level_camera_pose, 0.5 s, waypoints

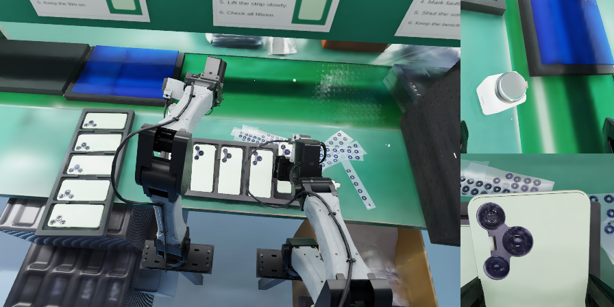R 196 719 392, 2 73 68, 100 3 -6, 71. L -145 656 595, -56 64 53, 20 -51 83, 97. Camera 832, 1 86 51, 100 -1 0
R549680348502573568600503494071 L464664399444564553520449583097

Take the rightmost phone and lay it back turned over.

R547664348486542590589545493060 L470660390496564577507423564098
